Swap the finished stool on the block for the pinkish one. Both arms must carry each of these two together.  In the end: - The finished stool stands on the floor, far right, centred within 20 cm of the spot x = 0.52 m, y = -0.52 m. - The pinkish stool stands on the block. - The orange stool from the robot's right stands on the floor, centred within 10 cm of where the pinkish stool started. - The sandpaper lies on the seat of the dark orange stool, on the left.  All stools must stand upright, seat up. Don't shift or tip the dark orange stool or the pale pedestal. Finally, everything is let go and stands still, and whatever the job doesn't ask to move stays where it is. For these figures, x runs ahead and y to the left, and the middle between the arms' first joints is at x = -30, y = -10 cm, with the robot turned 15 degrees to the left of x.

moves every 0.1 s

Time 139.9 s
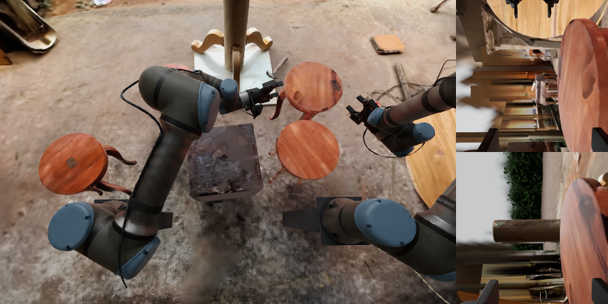C573 R647725387441501581501600499087 L567726405595501531499600499087

R503491497 L499498501
R502492496 L499499500
R502492497 L499498501
R502493497 L499498501
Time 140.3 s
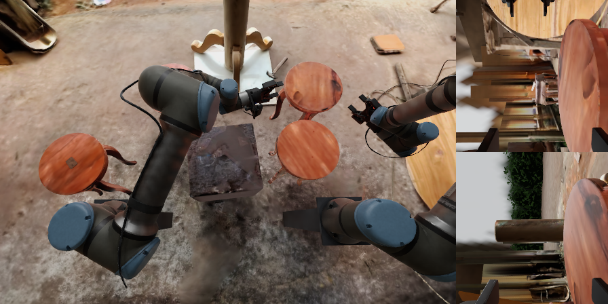C573 R648722387441501581501600499087 L567726405595501531499600499087

R502494498 L499497501
R502495498 L498497501
R501495498 L498498501
R501495498
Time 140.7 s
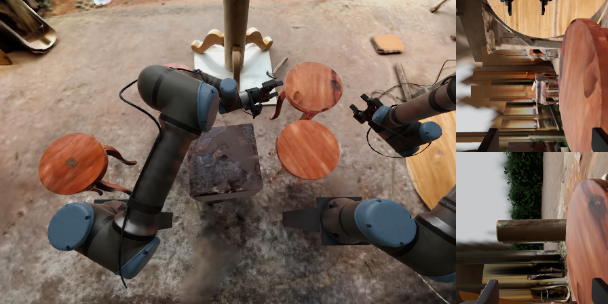C573 R648720386441501581501600499087 L566726405595501532499600499087

R501496498
R502497498
R501497498 L500499500
R501497499
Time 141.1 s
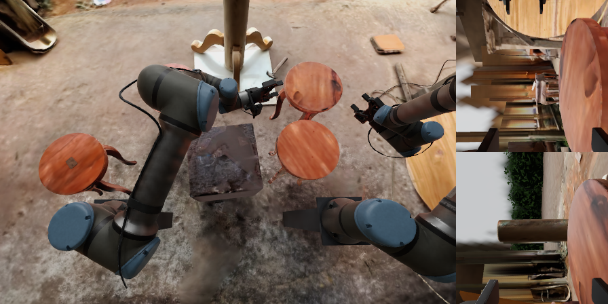C573 R648718386441501581501600499087 L566725405595501532499600499087

R501497499
R501498499 L500500500
R501498498 L500499500
R501498498
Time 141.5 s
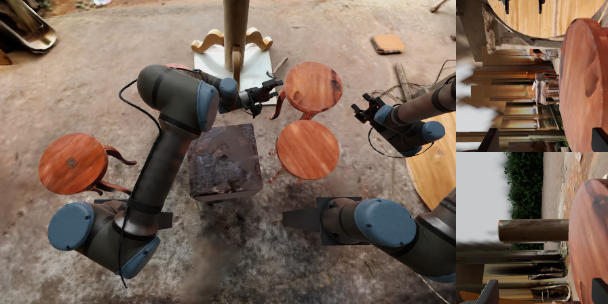C573 R649717385441501581501600499087 L566725405595501532499600499087

R501497499
R501498499 L499500500
R501498499
R501498498
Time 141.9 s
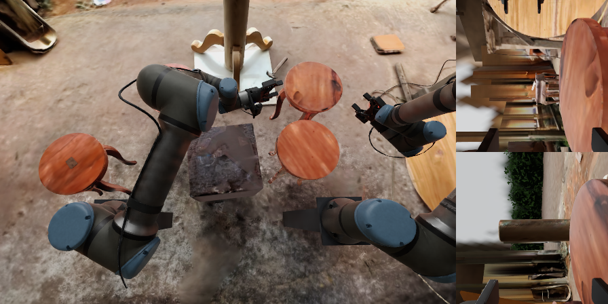C573 R649717385441501581501600499087 L566725405595502532499600499087

R501497498 L500499500
R501498498
hold
hold
